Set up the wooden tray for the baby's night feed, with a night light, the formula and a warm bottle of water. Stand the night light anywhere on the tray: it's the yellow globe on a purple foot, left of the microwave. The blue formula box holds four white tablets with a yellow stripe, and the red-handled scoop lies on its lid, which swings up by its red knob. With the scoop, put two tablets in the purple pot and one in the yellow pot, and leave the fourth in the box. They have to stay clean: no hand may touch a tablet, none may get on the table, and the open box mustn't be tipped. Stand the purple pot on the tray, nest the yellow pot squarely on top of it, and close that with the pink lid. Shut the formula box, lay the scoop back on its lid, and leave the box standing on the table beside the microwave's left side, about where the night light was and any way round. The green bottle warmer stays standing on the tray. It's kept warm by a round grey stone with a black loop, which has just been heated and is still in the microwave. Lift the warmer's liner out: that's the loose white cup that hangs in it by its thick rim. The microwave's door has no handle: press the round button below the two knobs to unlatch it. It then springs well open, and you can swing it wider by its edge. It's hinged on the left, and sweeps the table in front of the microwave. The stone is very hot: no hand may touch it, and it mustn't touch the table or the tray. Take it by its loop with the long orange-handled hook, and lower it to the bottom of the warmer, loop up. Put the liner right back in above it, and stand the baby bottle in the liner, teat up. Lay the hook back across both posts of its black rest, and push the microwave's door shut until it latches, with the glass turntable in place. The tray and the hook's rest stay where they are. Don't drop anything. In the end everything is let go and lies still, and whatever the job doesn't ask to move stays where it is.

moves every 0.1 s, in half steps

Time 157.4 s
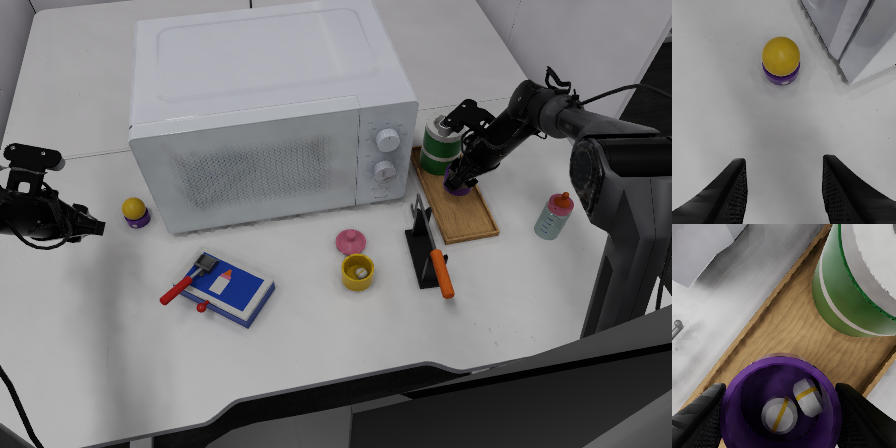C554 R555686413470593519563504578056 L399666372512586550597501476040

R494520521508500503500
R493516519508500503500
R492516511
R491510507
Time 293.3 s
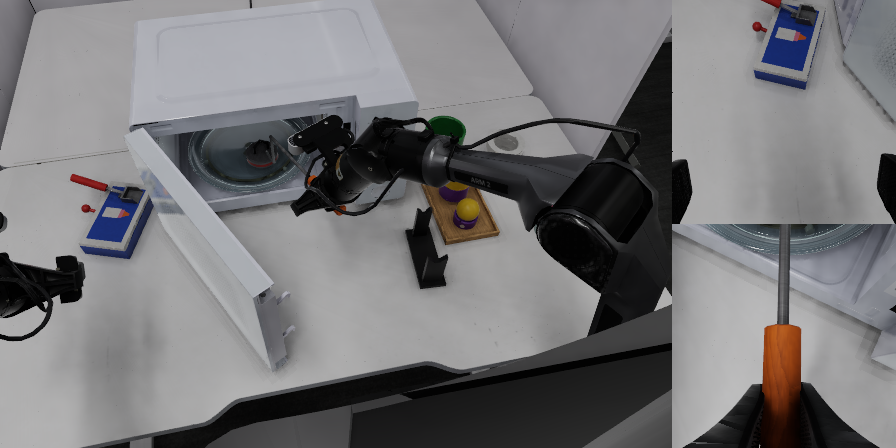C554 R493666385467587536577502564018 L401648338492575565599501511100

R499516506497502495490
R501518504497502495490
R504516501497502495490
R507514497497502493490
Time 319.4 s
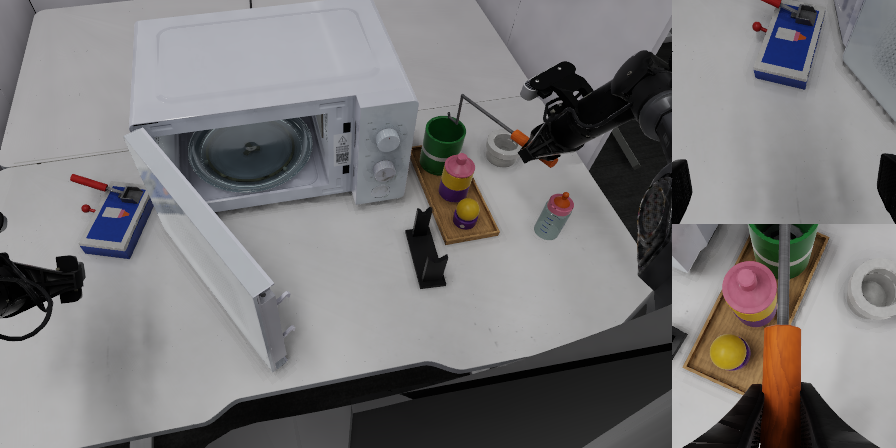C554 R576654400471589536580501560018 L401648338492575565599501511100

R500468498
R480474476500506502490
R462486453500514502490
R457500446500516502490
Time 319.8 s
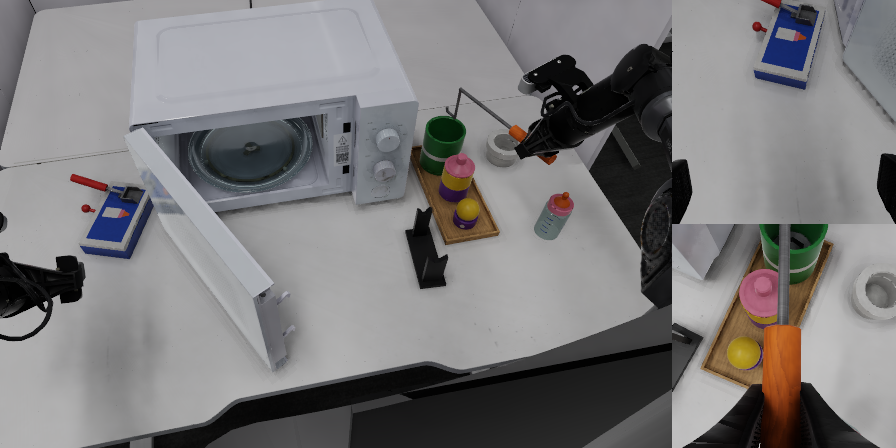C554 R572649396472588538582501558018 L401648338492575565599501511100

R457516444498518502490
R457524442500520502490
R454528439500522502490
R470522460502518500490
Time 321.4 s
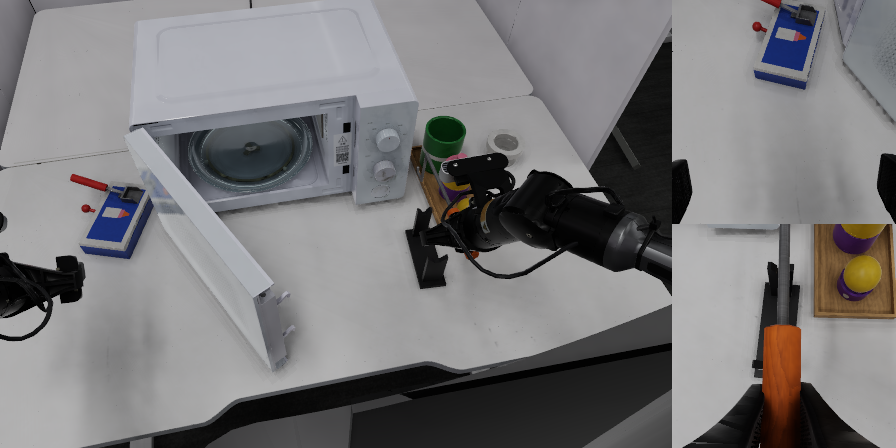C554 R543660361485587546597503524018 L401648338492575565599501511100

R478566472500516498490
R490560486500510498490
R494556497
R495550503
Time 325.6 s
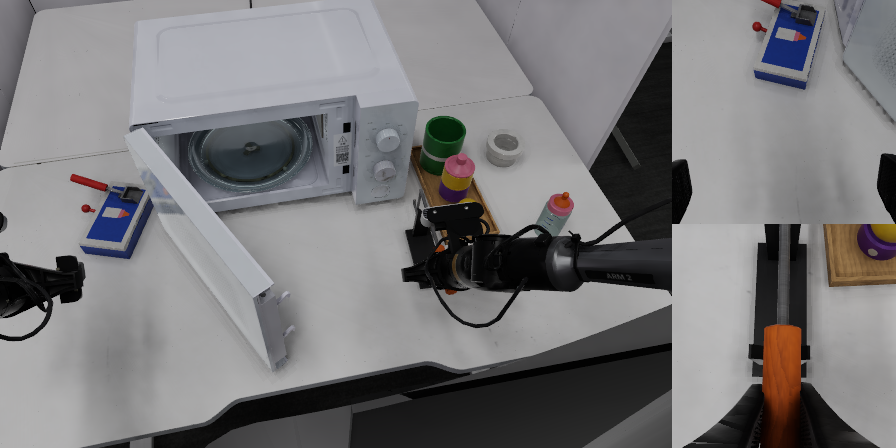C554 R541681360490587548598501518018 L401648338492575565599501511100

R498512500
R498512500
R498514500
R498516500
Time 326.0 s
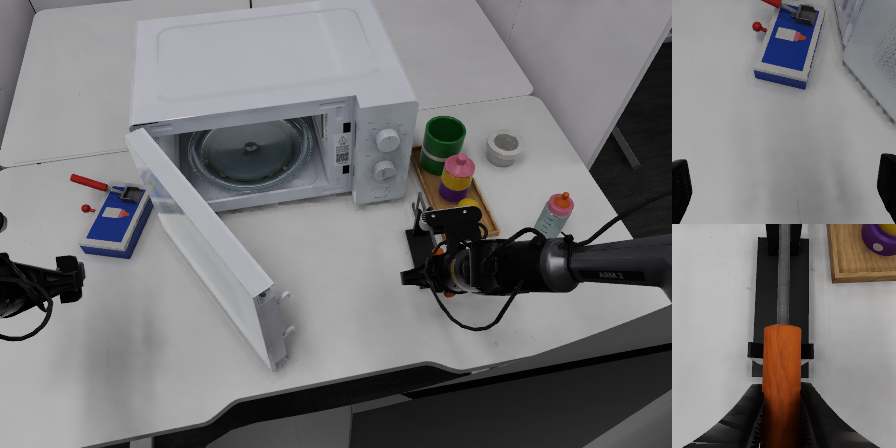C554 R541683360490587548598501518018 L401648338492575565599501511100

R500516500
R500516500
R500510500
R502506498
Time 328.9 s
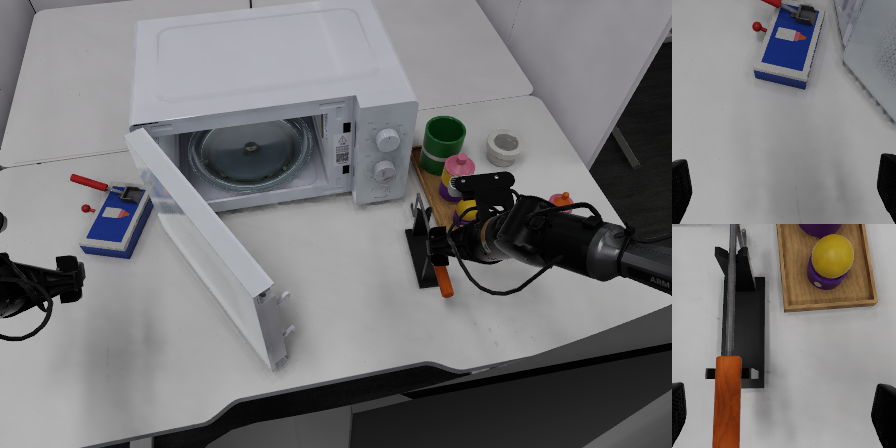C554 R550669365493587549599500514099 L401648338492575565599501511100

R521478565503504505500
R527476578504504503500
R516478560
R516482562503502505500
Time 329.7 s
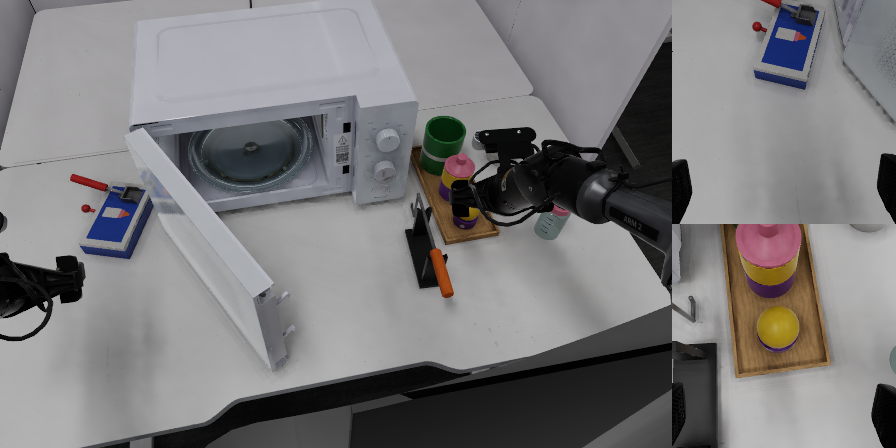C554 R560667383496587550600500509099 L401648338492575565599501511100

R524486573505504505500
R530486584506504503500
R519486564506504503500
R521488567508504503500
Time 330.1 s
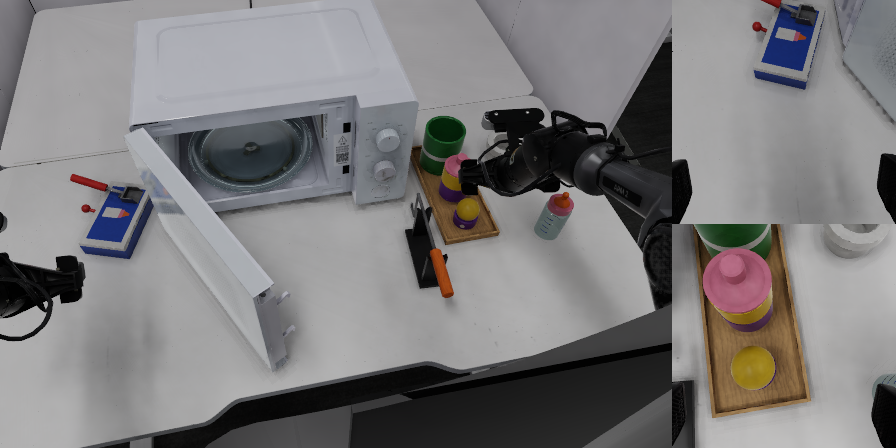C554 R566666394497587550600500507099 L401648338492575565599501511100

R526490573508504503500
R534488587508504503500
R523488567508504503500
R523492567506504503500
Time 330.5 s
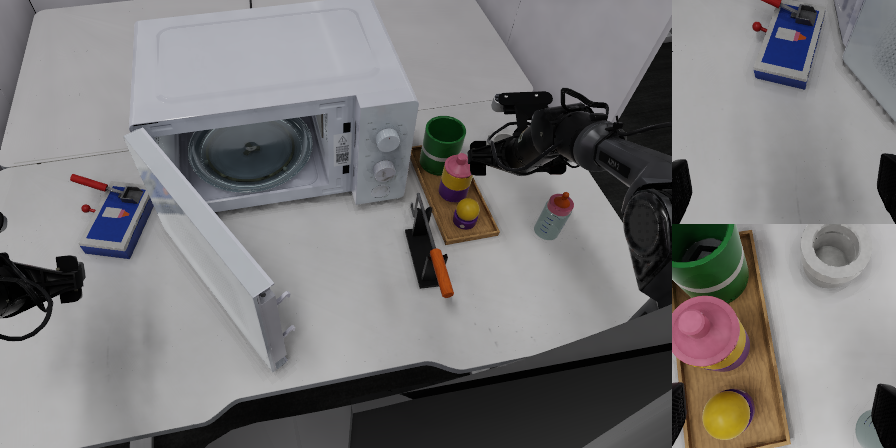C554 R571667405497586551600500504099 L401648338492575565599501511100

R528498572506504503500
R534502583506506503500
R524500563506504503500
R524504563506504503500
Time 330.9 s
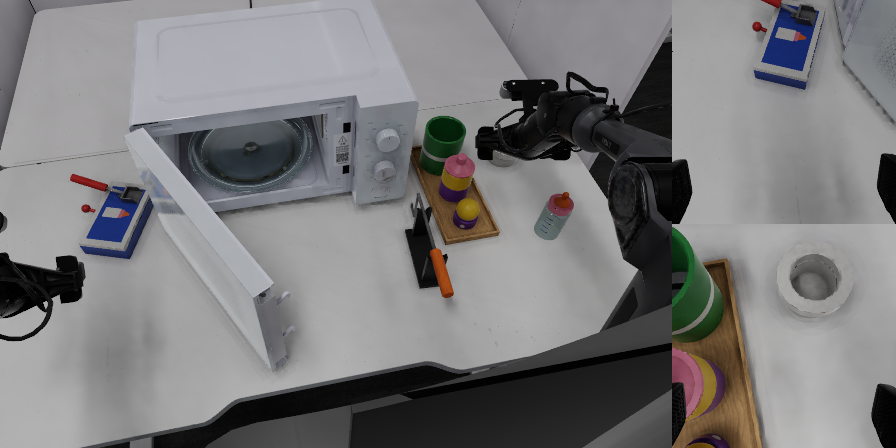C554 R576669415499586551600501502099 L401648338492575565599501511100

R527510568506504503500
R533514579506506503500
R524506561506506503500
R517510556508504501500
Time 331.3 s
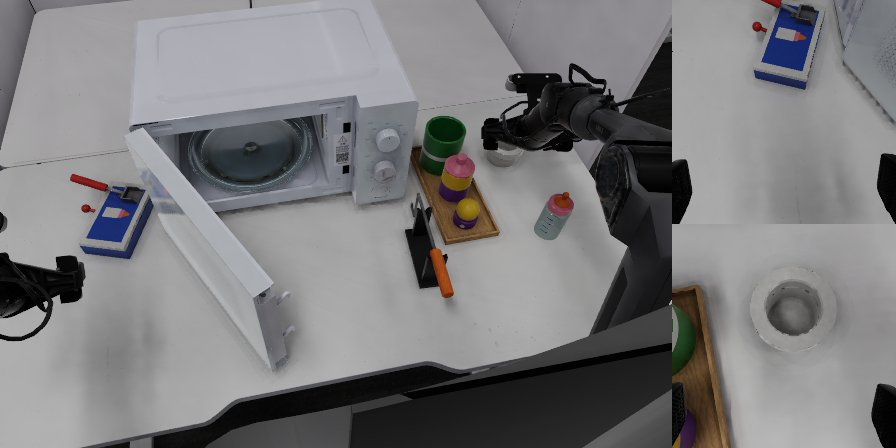C554 R581673424500586551600501500099 L401648338492575565599501511100

R512514551506504501500
R511516553506502501500
R510512548508504503500
R509504542508502503500
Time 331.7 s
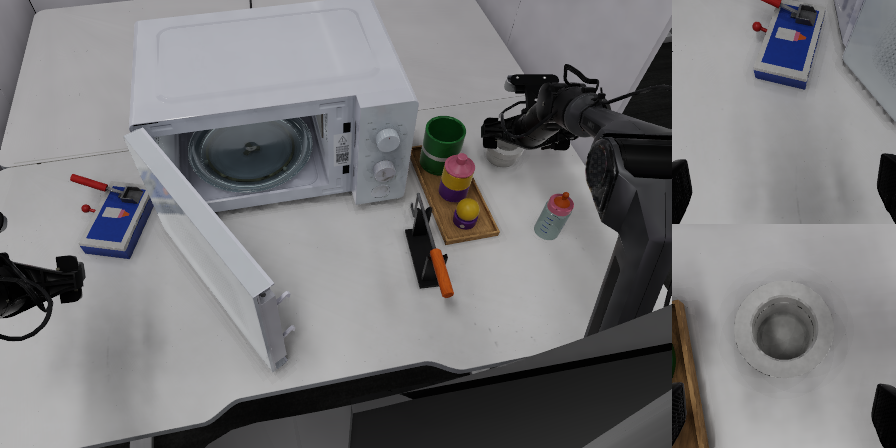C554 R584679430500586551600501499099 L401648338492575565599501511100

R506498534508502501500
R503496529508502501500
R499496526508502501500
R499498526508502501500
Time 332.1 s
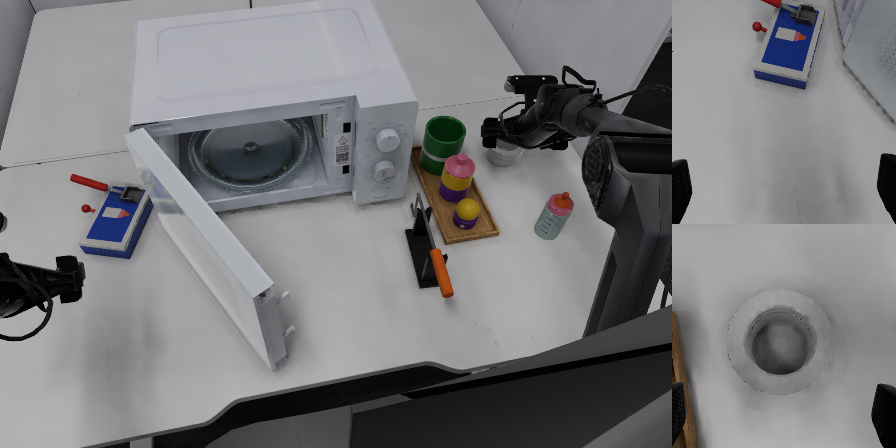C554 R584681433500586551600501498099 L401648338492575565599501511100

R499498526506502501500
R500498524506500501500
R498496524506500501500
R499492520506502501500
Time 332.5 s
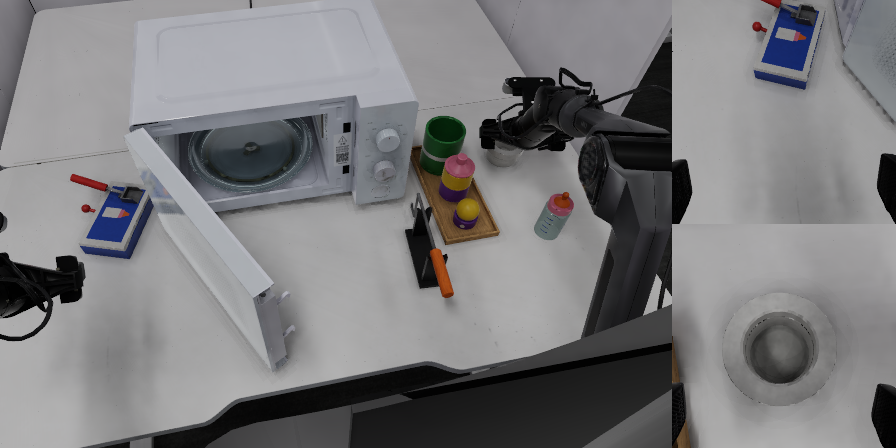C554 R584683434500586551600501498099 L401648338492575565599501511100

R499488518508502501500
R497486516508502501500
R498486514508500501500
R498486514506500503500
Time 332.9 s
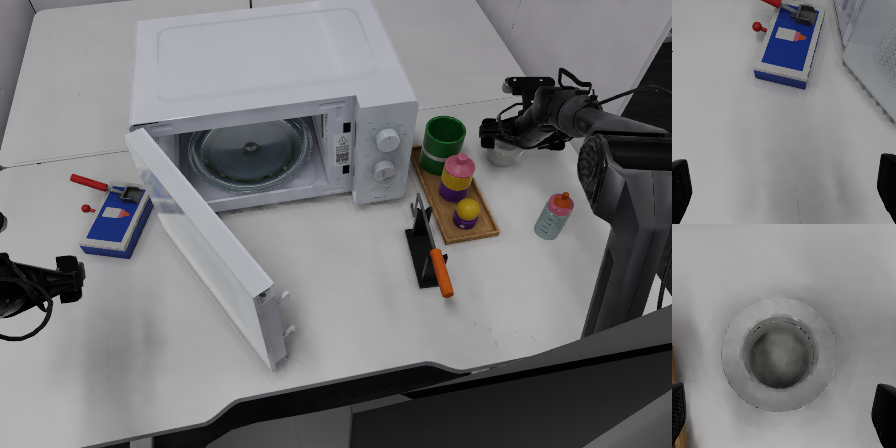C554 R584683435500586552600501498099 L401648338492575565599501511100

R498486512
R498488510
R498488512
R498488512
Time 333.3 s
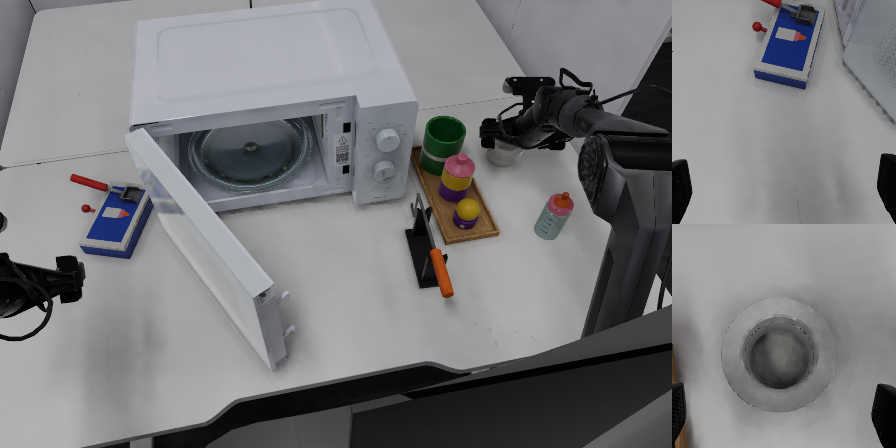C554 R584683435500586552600501499099 L401648338492575565599501511100

R498488512
R498488512
R498486512
R499488508
R499492506
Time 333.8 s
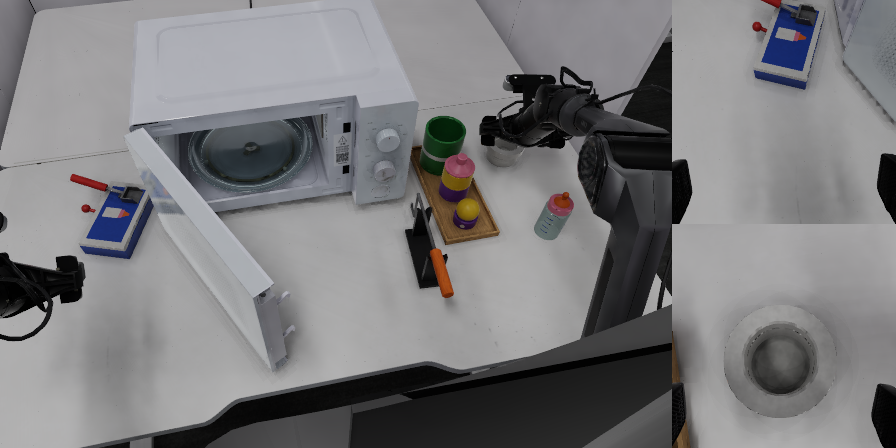C554 R584682436500585553600502498099 L401648338492575565599501511100

R499494504
R499494504
R499494504
R499494504
R499494504
R499494504
R500496502
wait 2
R501508508
R499518516
R500528522
R500532524
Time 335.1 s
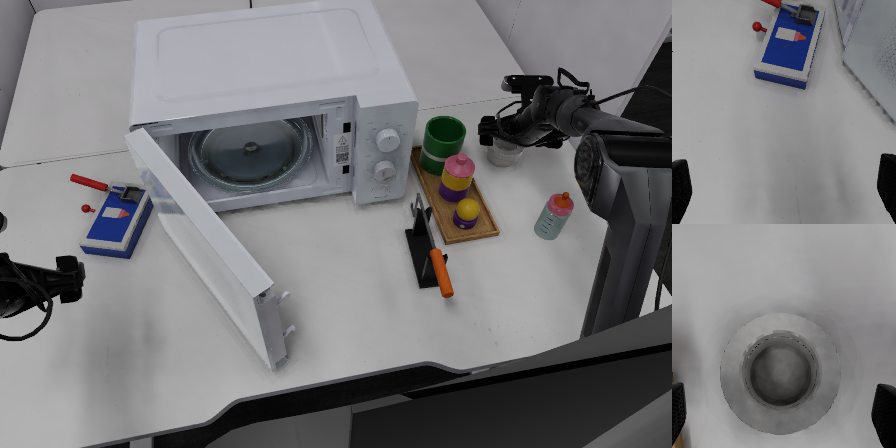C554 R584685438499585553600502498099 L401648338492575565599501511100

R500528522
R499522520
R499516516502502498500
R500514514
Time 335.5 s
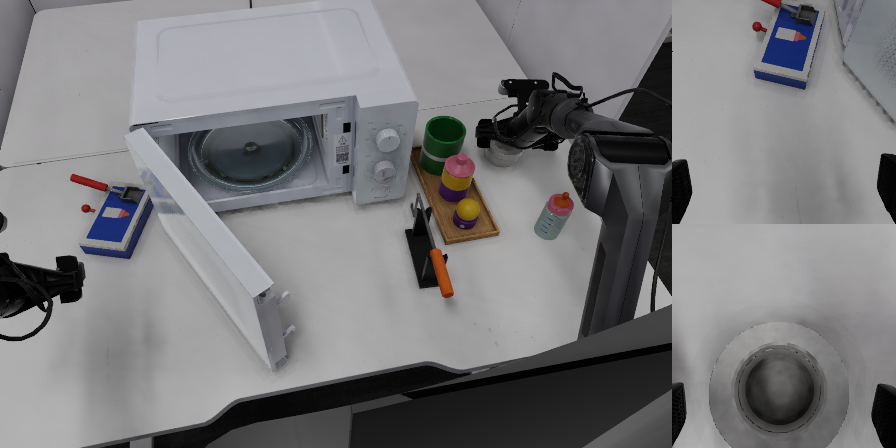C554 R585689441499585553600502498099 L401648338492575565599501511100

R498514514
R498514514
R496514513
R496510510
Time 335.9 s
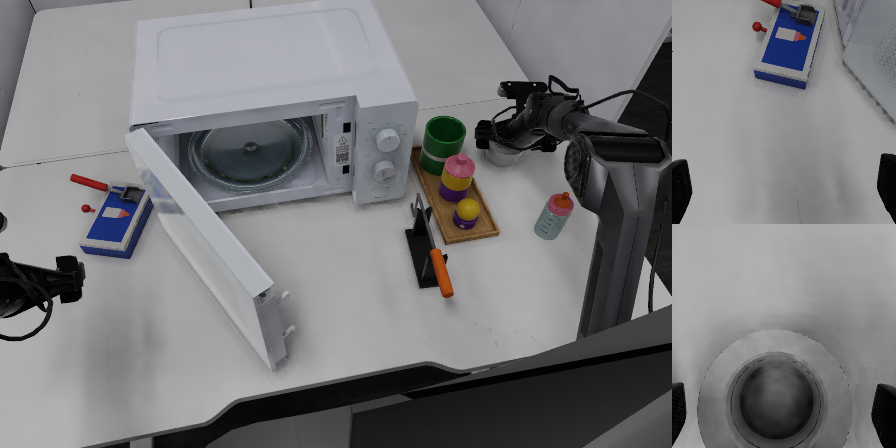C554 R585692443500585553600502497099 L401648338492575565599501511100

R495506505
R495502503
R495500503502498500495
R495500503502498500495
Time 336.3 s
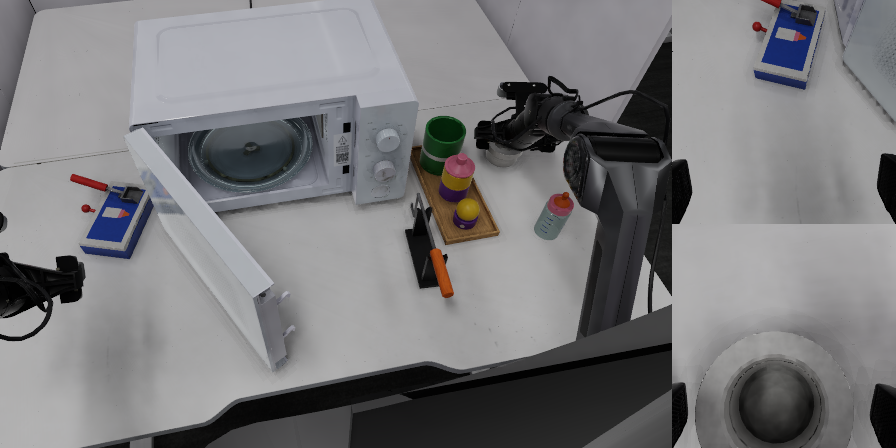C554 R585692443500584554600502497096 L401648338492575565599501511100

R493500503502498500494
R496502501500500500494
R496502501500500500494
R496502501500500500494
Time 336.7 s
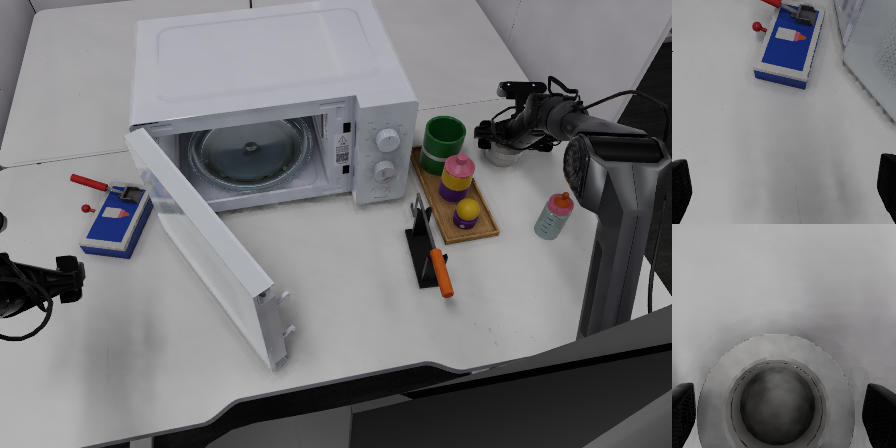C554 R585692443500584554600502497088 L401648338492575565599501511100

R496502501500500500494
R496502501500500500494
R496502501500500500494
R496502501500500500494
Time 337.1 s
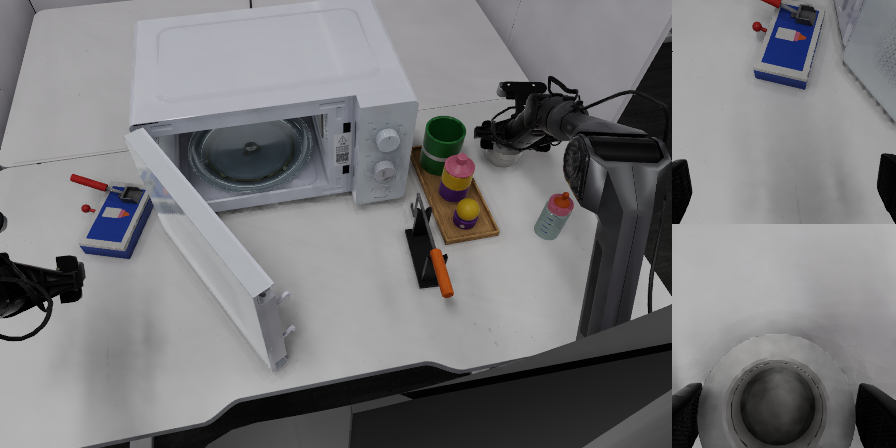C554 R585692443500584554600502497079 L401648338492575565599501511100

R496502501500500500494
R496502499500498500494
R496502499500498498494
R498502500500498498495
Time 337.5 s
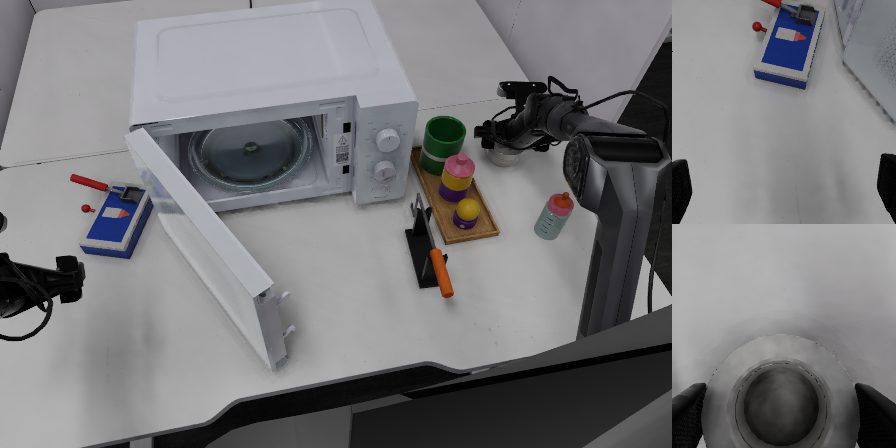C554 R585692443500584554600502497076 L401648338492575565599501511100

R498502500500500500495
R498502500500500500507
hold
hold
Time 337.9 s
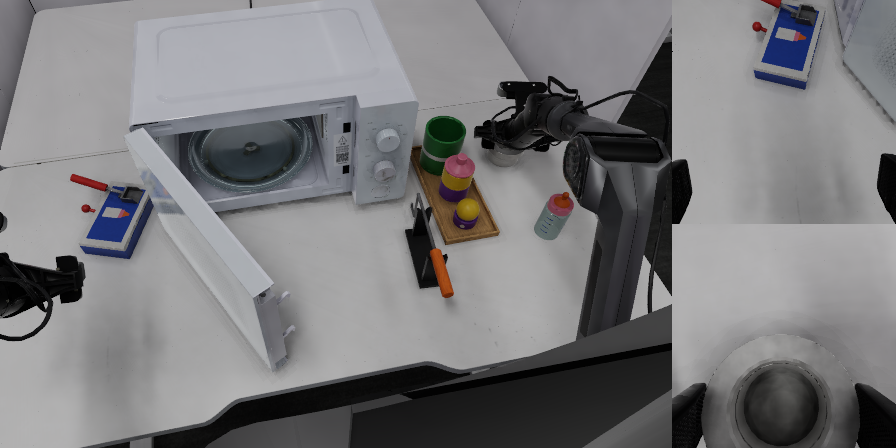C554 R585692443500584554600502497076 L401648338492575565599501511100

hold
R498484500
R498466498
R490424496500496500500
R483382495500494500500
R456358494502486498500
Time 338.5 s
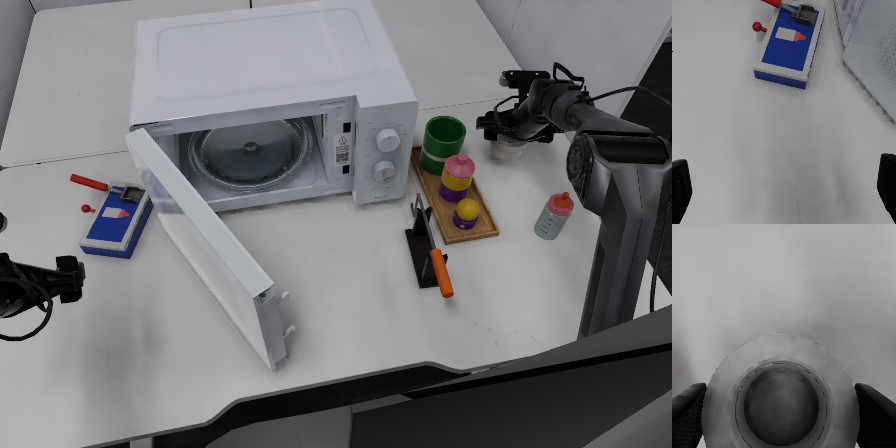C554 R584682443500585552600502498076 L401648338492575565599501511100

R433354490504478499500
R417390486502472500500
R414422483502472500500
R416442481500472502500
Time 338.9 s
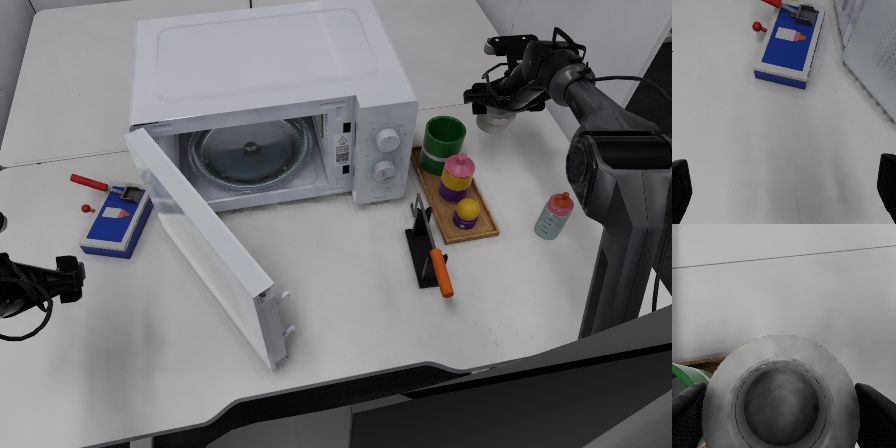C554 R573667442494584553599501510076 L401648338492575565599501511100

R440458485500480502500
R439454487502480500500
R435448487504478501500
R431444486504478501500
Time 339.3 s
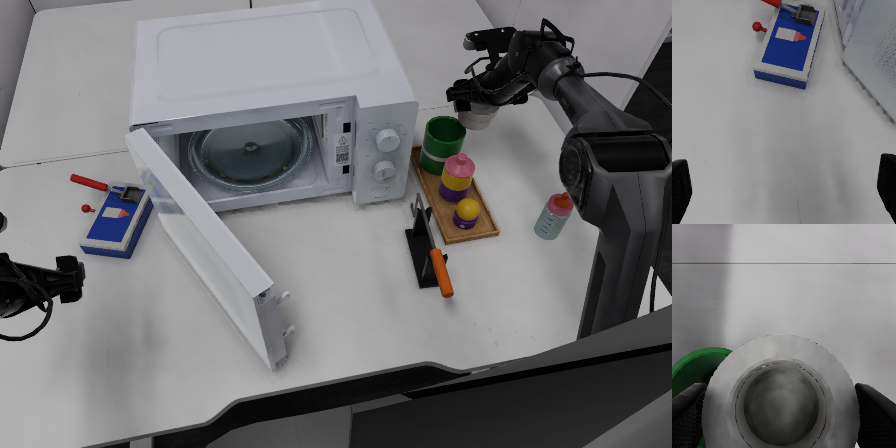C554 R562662439487585551597501523076 L401648338492575565599501511100

R437448487504480503500
R447470489502484502500
R459490491502486502500
R467500492502488500500
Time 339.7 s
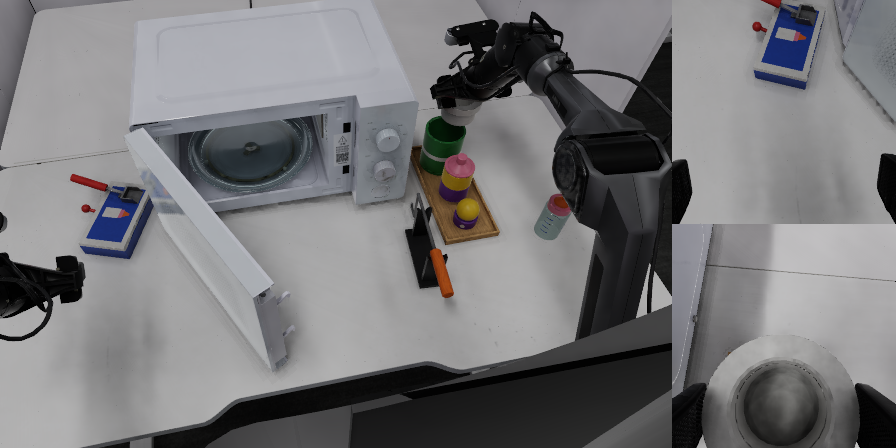C554 R554659438482585550595501531076 L401648338492575565599501511100

R473502493502490500500
R480508497502494502500
R488510498
R494512499
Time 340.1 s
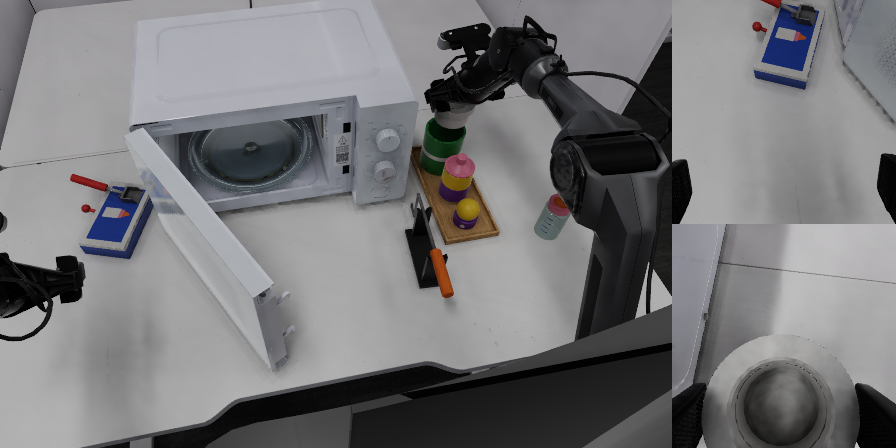C554 R551661438481585550594502534076 L401648338492575565599501511100

R494516499
R496516499
R496514499
R496508497
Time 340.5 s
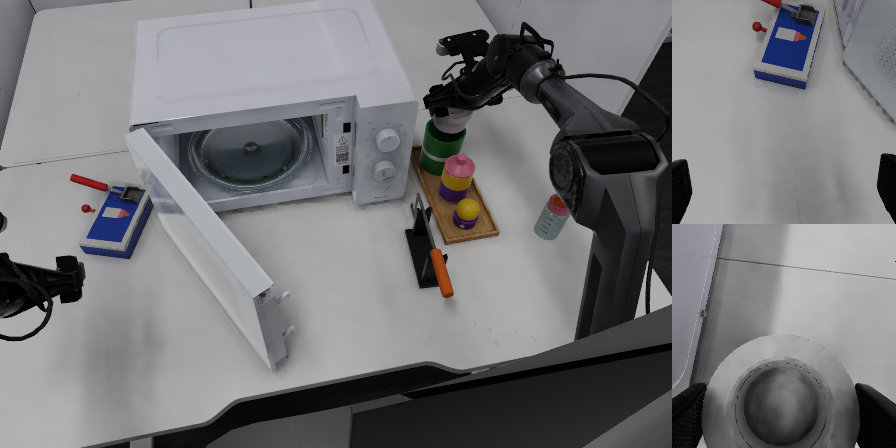C554 R551663438480585550594502534076 L401648338492575565599501511100

R496502497
R496498497
R496496499
R496496499
R496496499
R496496499
R496496499
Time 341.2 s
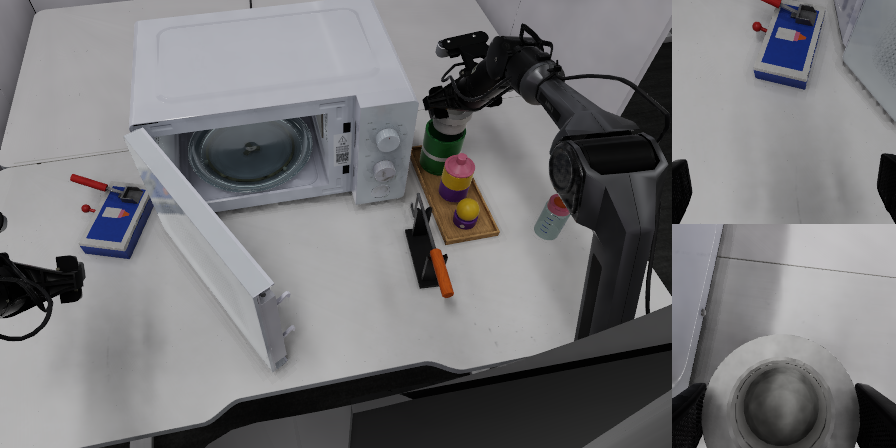C554 R551664438480585550594502534076 L401648338492575565599501511100

R496496499
hold
hold
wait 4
R500504498
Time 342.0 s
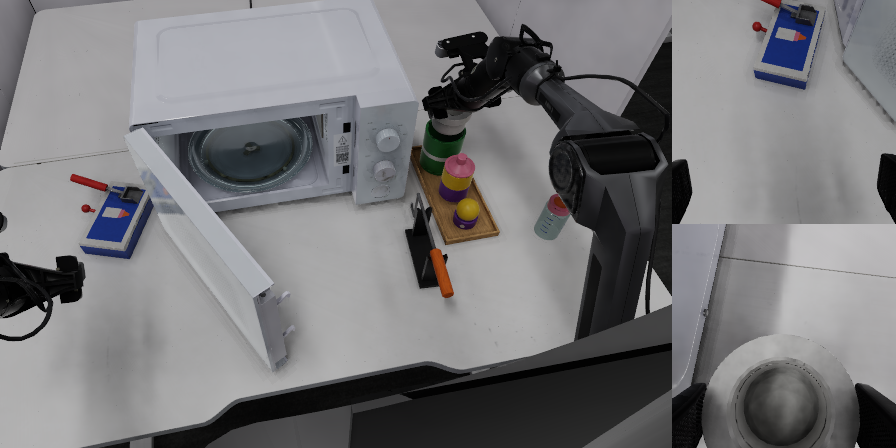C554 R551664438480584550594502535076 L401648338492575565599501511100

R500510500502498498500
R500508500
R500510500
R500512500
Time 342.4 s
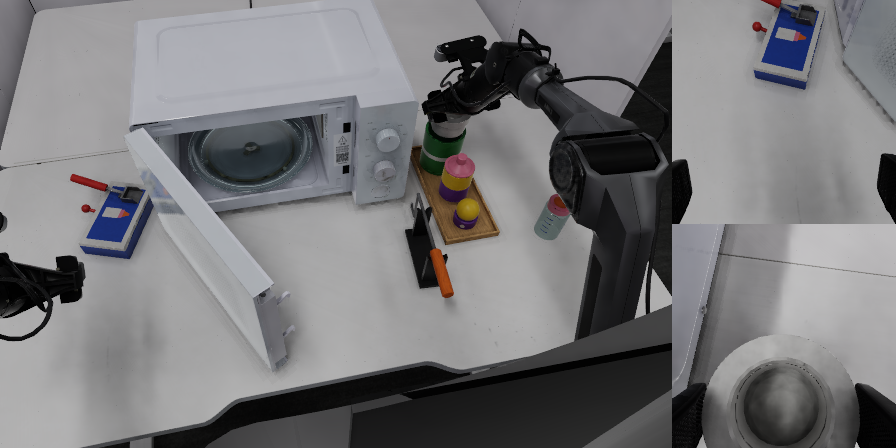C554 R551666437480584550593501536076 L401648338492575565599501511100

R500510500
R500510502
R500514502
R500512502
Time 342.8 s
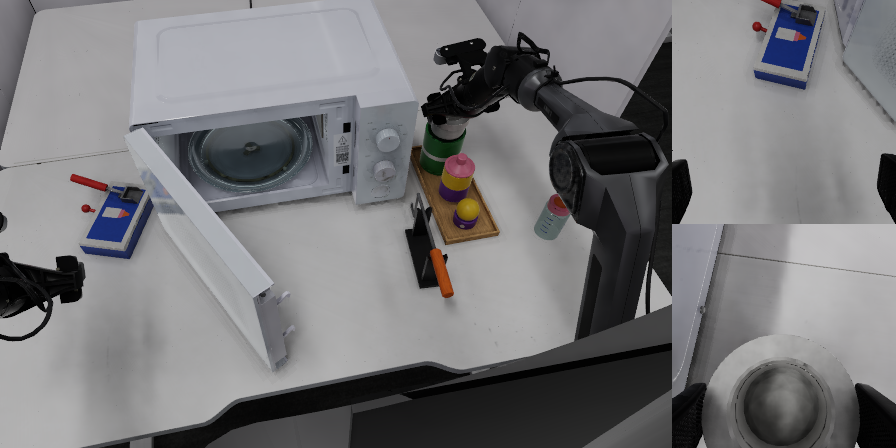C554 R550667438480584551593501536076 L401648338492575565599501511100

R500516500
R500520500
R500520500
R500522500
